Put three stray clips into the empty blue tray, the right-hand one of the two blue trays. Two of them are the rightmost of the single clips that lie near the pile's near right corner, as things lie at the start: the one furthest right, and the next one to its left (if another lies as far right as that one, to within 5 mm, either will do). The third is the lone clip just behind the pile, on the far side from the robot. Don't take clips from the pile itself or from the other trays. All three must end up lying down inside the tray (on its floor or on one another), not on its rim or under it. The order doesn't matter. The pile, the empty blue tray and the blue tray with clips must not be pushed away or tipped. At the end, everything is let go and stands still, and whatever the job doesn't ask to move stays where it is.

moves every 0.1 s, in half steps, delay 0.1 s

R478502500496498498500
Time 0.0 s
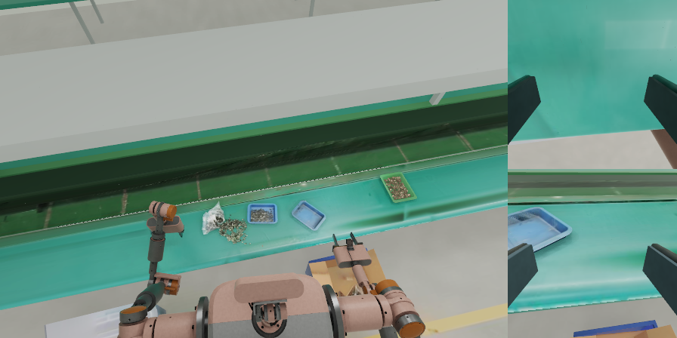C556 R597830370493537593600498509078e621803220 L391831369500600498600500508078e387809309

R456510496490496495500 L496502496
R440510497485490493500 L496502496
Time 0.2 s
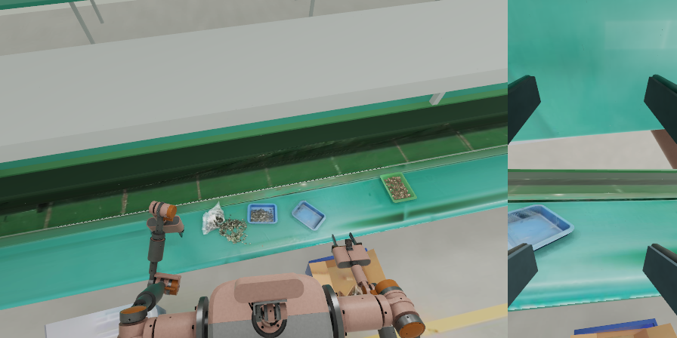C556 R594830370492539592600497510078e619804220 L391831369500600498600500508078e387809309

R434510496479486490500 L498502498
R432508496477486488500e458542549
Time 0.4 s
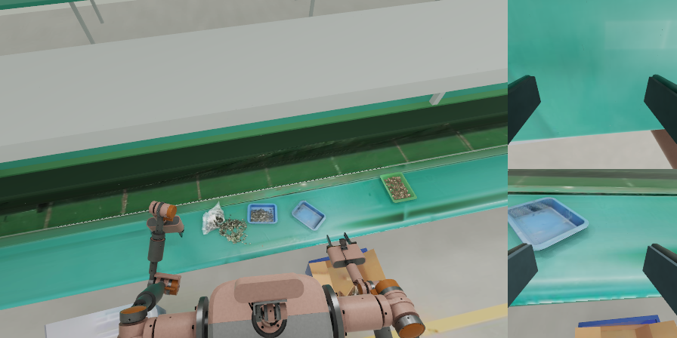C556 R586832369489547588599495515078e615808224 L391831369500600498600500508078e387809309

R430506496477486488500e445544555
R430506498475486490500
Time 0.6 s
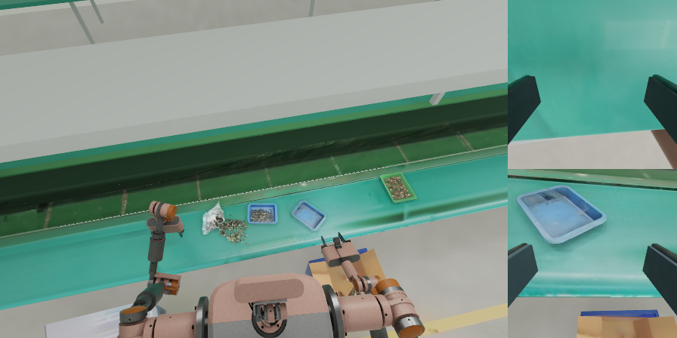C556 R579832369487554583597492521078e610813230 L391831369500600498600500508078e387809309

R430506498475486490500
R432506498477486488493
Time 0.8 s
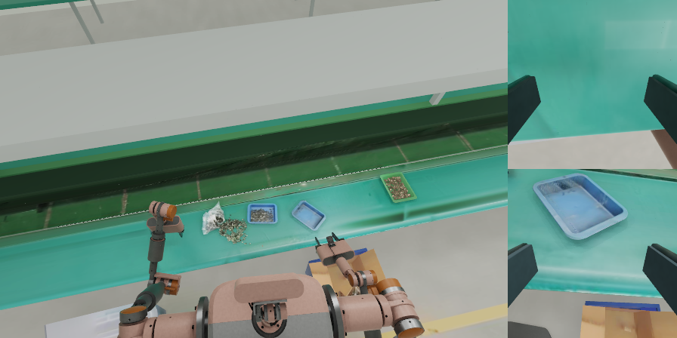C556 R572833369485562577596490527078e605817238 L391831369500600498600500508078e387809309

R432506498477486488493
R430506498477486488493
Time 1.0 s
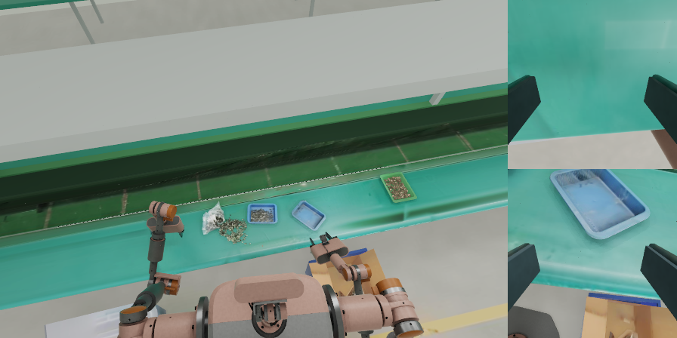C556 R565833368484569571594488533073e599821246 L391831369500600498600500508078e387809309

R430506498477486488494
R430506498477486490493
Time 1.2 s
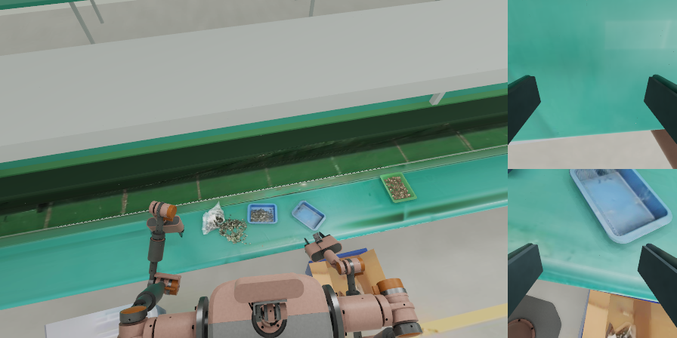C556 R560834368484573566592487537070e593823253 L391831369500600498600500508078e387809309

R430506498477486490495e467514608
R430506498475484488494e476510614
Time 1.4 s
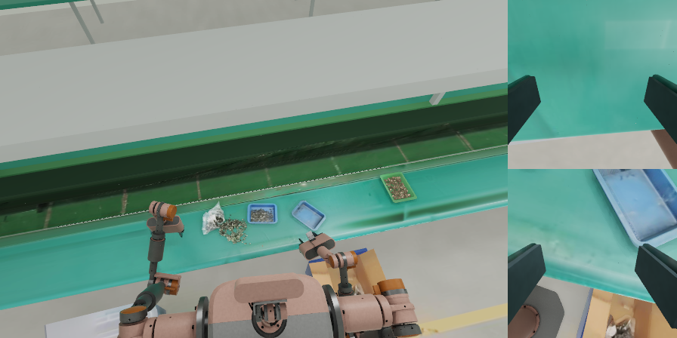C556 R550834368483580557589488544065e587825265 L391831369500600498600500508078e387809309

R434506498475482486495
R434506498477486488493
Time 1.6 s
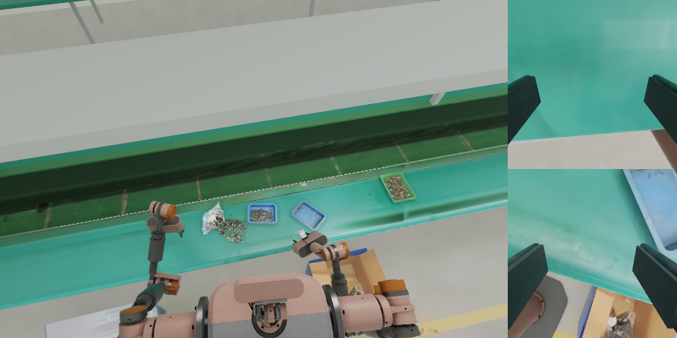C556 R545835368483585551586488549062e585825274 L391831369500600498600500508078e387809309

R432506496477486488494e469488600
R432506496475484486494e479484607
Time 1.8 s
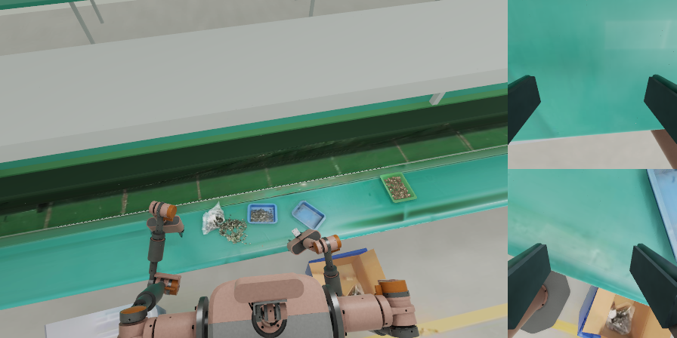C556 R536835367485590541583489555057e579823286 L391831369500600498600500508078e387809309

R436506498477484486495
R436506496477486486495
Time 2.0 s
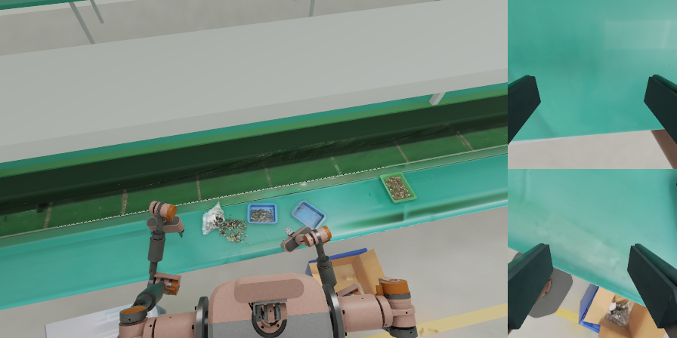C556 R531836368486593534579489560054e577822293 L391831369500600498600500508078e387809309

R434508494475486486500e465466583
R434506494475486488500e472462588
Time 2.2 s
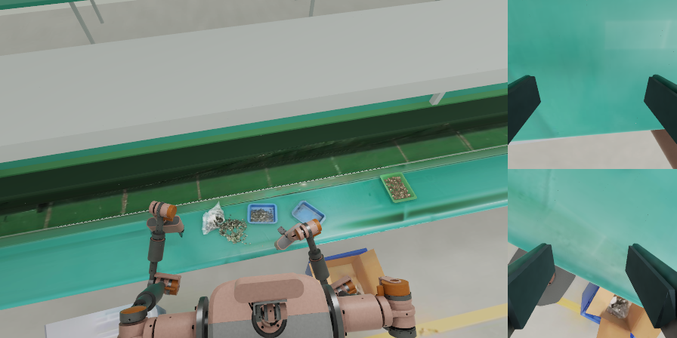C556 R524836367489596526576491564052e572819301 L391831369500600498600500508078e387809309

R438506497477484486500
R436508496475484486500
